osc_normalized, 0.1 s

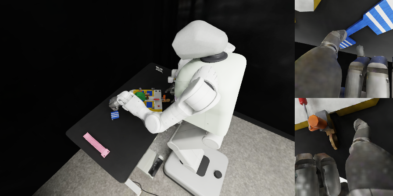R 262 -133 64, 56 49 -67, 79 -55 26, 93, tips -62 -46 199, -63 -159 197, -24 -79 96, -4 -83 91, 16 -88 80. L 578 203 59, 19 -13 -97, 73 68 6, 35, tips -46 73 198, -45 115 198, -25 76 100, -5 79 94, 14 83 85. Camera -22 656 935, 36 -57 -74, -84 -54 0

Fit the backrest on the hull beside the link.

[0.000, 0.000, 0.000, 0.000, 0.000, 0.000, -1.00, 0.000, 0.000, 0.000, 0.000, 0.000, 0.000, 0.000, 0.000, 0.000, 0.000, 0.000, 0.000, 0.000, 0.000, 0.000, 0.006, -0.004, -0.007, -0.010, 0.002, 0.012, 0.22, 0.000, 0.000, 0.000, 0.000, 0.000, 0.000, 0.000, 0.000, 0.000, 0.000, 0.000, 0.000, 0.000, 0.000, 0.000]
